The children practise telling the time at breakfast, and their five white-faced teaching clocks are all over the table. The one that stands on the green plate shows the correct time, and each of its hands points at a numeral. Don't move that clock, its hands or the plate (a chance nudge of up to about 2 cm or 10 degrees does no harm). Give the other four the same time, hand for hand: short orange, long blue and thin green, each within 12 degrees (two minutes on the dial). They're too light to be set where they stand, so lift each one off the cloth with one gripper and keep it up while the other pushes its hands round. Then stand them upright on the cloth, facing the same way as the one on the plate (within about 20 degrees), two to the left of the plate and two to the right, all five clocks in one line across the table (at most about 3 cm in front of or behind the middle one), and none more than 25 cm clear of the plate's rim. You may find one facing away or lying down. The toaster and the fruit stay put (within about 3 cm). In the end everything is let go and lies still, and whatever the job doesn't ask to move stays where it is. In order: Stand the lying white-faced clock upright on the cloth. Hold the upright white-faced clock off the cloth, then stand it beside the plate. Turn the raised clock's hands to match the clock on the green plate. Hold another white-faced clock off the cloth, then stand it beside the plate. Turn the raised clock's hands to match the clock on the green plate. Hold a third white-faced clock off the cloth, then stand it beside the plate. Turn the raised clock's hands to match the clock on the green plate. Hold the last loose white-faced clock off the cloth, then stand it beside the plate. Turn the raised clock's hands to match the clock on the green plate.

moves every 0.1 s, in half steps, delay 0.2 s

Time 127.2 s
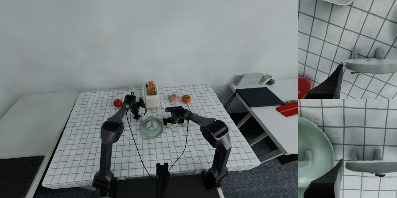C548 R539710374496598522599501511100 L467710396504599515542512410098

R505438482508498504500 L506520508
R503466486 L506510508
R503486490 L506502506
R502492492 L504500504
R500492494 L504500502
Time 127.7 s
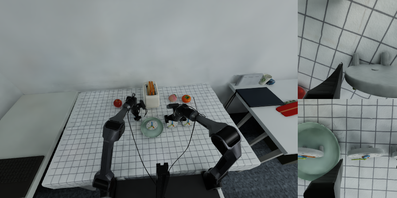C548 R539697372493596529599504512100 L467716397503599513542510410098

R500492494 L504500502
R500494494 L504500502
R500496496 L504500502
hold
hold
